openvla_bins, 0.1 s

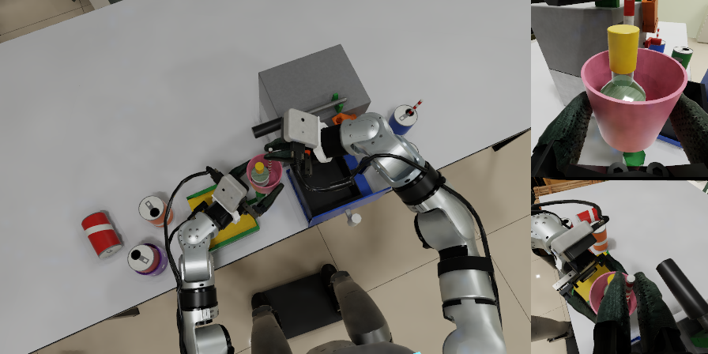R 9 -43 673, -87 13 49, 3 -95 30, 5. L -2 -1 759, 68 -63 38, 72 66 -20, 62. Camera 869, 0 -29 -96

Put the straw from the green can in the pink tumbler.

128 128 128 128 128 128 102 128 128 128 128 128 128 73
